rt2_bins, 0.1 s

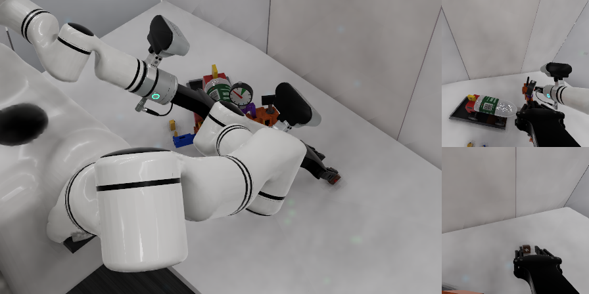R 511 -131 62, 67 -23 -70, -31 -95 1, 42. L 388 21 184, 65 -44 -62, -42 -89 19, 8. Camera -194 -531 1012, 47 46 -75, 70 -71 0

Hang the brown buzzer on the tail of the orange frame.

0 131 126 125 128 128 128 84 128 128 128 128 128 128 255
